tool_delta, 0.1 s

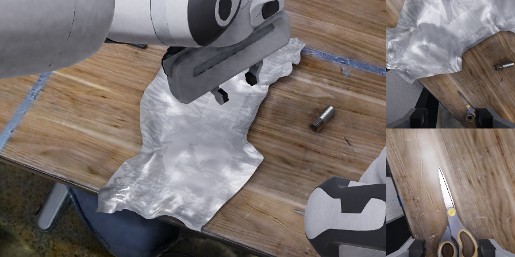R 285 785 254, 0 100 1, 64 -1 77, 50. L 68 638 417, 22 94 -27, 83 -4 56, 45. Camera 889, 0 88 47, 100 0 0

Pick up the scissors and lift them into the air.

R507503528501500487501 L496523520497494488499
